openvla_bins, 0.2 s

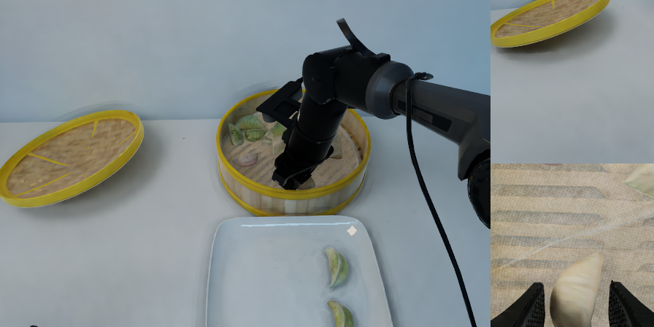R 83 21 658, -11 58 81, 65 -58 50, 38. L -267 172 403, 4 -41 91, 100 7 -1, 99. Camera 533, -4 -69 -72

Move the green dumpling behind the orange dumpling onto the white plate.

128 128 128 128 128 128 99 128 128 128 128 128 128 255
